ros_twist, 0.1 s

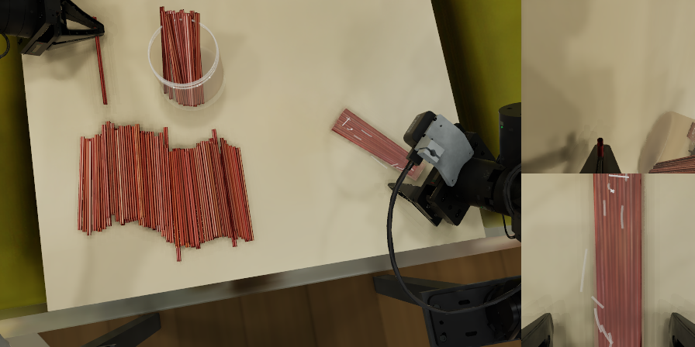R 207 -223 17, 40 48 -78, 73 -68 -4, 70. L 473 177 22, -1 -74 -67, 2 -67 74, 1. Camera 121 -3 729, 15 -2 -99, -16 -99 0

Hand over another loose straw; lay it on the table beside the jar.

right_twist: {linear: {x: 0.000, y: -0.005, z: 0.001}, angular: {x: 0.00, y: 0.00, z: 0.00}}
right_gripper: {position: 0.070}
left_twist: {linear: {x: 0.000, y: 0.000, z: 0.000}, angular: {x: 0.00, y: 0.00, z: 0.00}}
left_gripper: {position: 0.000}
